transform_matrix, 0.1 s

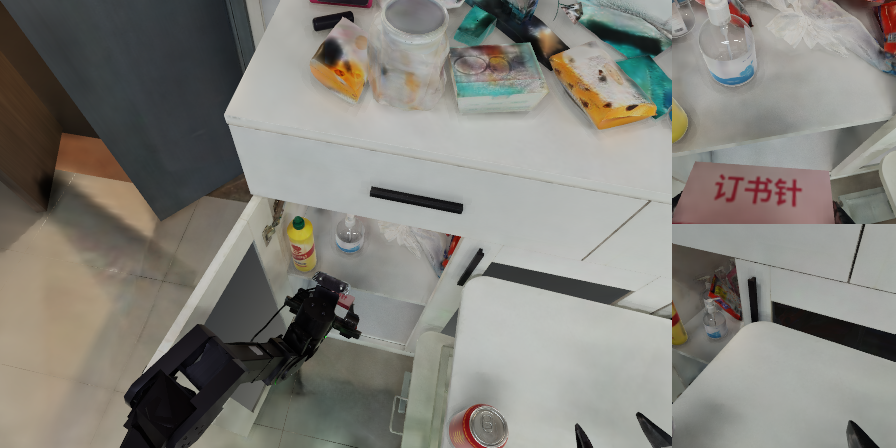R 264 -348 176, 89 31 -33, 32 -95 -1, 84. L 479 53 -107, 76 -23 -61, -29 -96 -1, 70. Camera 153 -10 788, 50 9 -86, 17 -99 0
right matrix: 0.315 0.323 0.892 0.264 0.098 -0.946 0.308 -0.348 0.944 -0.009 -0.330 0.176; gripper: 0.084
left matrix: 0.585 -0.291 0.757 0.479 -0.183 -0.957 -0.226 0.053 0.790 -0.006 -0.613 -0.107; gripper: 0.070

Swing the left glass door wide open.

right matrix: 0.304 0.343 0.889 0.264 0.094 -0.939 0.331 -0.344 0.948 -0.017 -0.318 0.179
left matrix: 0.588 -0.284 0.757 0.478 -0.181 -0.959 -0.218 0.054 0.788 -0.009 -0.616 -0.108; gripper: 0.056
